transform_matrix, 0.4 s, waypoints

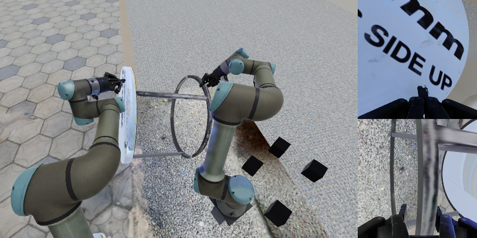R 609 -513 544, 36 54 -76, 19 76 63, 43. L 756 -50 693, 36 -83 -42, 88 15 45, 1. Camera -69 118 1321, 53 -34 -77, -54 -84 0
right matrix: -0.915 0.187 0.357 0.609 0.366 0.758 0.540 -0.513 -0.170 0.625 -0.762 0.544; gripper: 0.043
left matrix: 0.317 0.879 0.357 0.756 0.535 0.145 -0.832 -0.050 -0.783 0.454 -0.424 0.693; gripper: 0.001

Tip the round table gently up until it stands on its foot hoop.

right matrix: -0.915 0.188 0.356 0.603 0.369 0.748 0.552 -0.529 -0.163 0.637 -0.753 0.535; gripper: 0.042
left matrix: 0.322 0.880 0.350 0.749 0.544 0.130 -0.829 -0.070 -0.775 0.457 -0.437 0.700; gripper: 0.000
